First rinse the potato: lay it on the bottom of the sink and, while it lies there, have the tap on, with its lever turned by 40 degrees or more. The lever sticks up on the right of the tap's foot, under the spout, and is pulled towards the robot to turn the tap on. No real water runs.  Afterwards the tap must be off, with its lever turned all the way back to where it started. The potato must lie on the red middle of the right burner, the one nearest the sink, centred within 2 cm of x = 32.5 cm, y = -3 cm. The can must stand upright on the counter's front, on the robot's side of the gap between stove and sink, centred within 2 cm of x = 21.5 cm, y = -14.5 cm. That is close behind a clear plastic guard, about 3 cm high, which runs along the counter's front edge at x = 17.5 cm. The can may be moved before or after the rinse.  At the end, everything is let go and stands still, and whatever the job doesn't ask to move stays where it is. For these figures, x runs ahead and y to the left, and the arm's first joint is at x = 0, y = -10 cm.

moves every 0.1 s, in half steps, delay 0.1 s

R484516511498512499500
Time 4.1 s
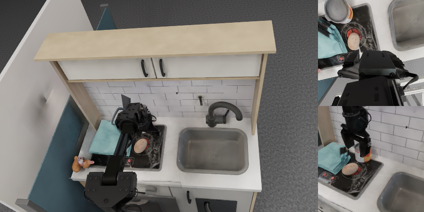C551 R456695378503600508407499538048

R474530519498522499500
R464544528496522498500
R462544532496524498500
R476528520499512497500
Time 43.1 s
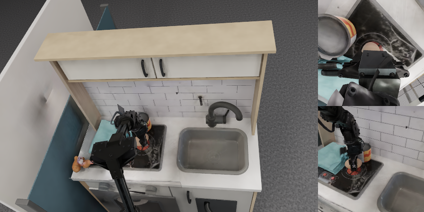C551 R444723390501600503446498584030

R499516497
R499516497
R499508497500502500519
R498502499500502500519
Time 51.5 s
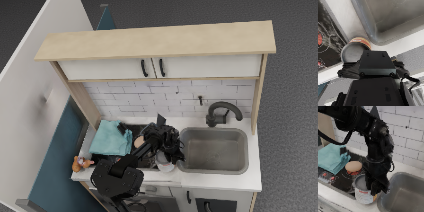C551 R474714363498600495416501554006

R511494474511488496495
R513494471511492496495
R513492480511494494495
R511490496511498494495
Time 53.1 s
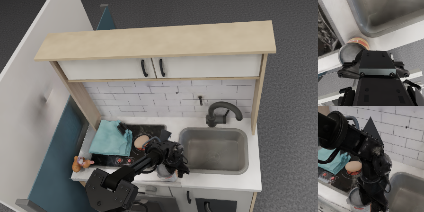C551 R476717354500600500412500548023

R502504510506500496500
R502504510
R502504510
R502504510
R503504508
R502504510
R502504510
R502504510
R503504508
R502504510
R503504508
R502504510
R503504508
R502504510
R502504510
R504474511
R503442512
R522420520506498496512
R547408538509498493512
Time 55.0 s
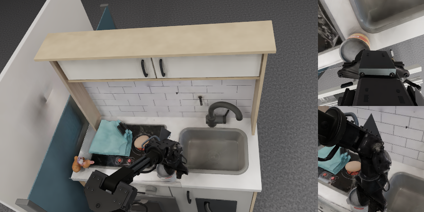C551 R475713353498600496412500548026

R556426537509500493519
R560446532509502493514
R540468519507502494507
R520486509504502495500
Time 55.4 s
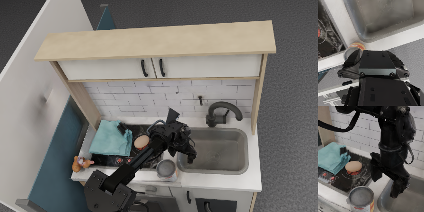C551 R483701359499600500412499547047

R508490506
R510490507504500495500
R508490506504500495500
R508490506504498495500
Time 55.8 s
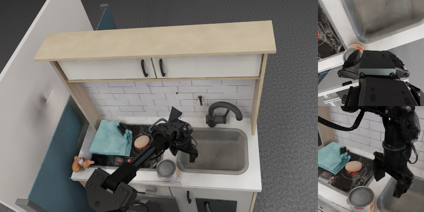C551 R484700360499600500412499548047

R505492504
R506494502
R504496502
hold
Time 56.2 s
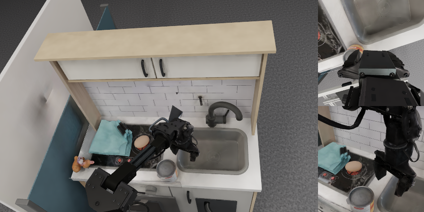C551 R485699360500600501412499547047

hold
hold
hold
hold
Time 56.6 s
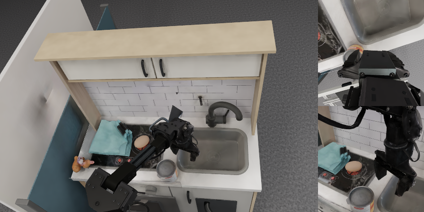C551 R485699360500600501412499547047

hold
hold
hold
hold
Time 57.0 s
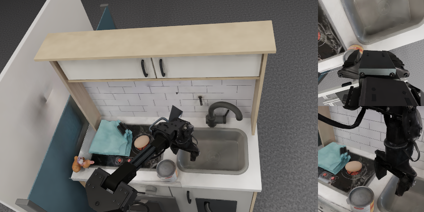C551 R485699360500600501412499547047

hold
hold
hold
hold
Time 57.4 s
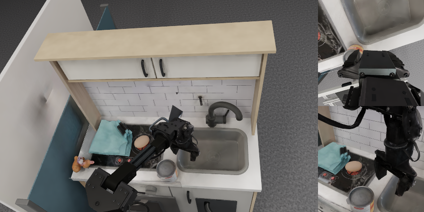C551 R485699360500600501412499547047

done
